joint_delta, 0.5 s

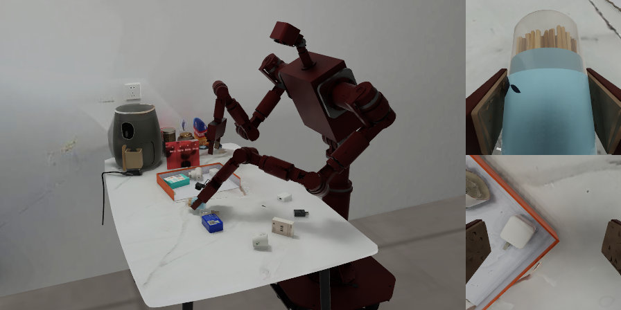R joints 161 -96 -91 -103 -15 137 31, 372 -289 120, 12 -10 -99, -62 -78 0, 74. L joints 17 95 -33 -68 -19 61 -23, 562 81 34, 53 -35 -77, -56 -83 -1, 44. Camera 986 1678 841, -32 -88 -34, -94 34 0

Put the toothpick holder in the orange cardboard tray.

L492498496480495520497490
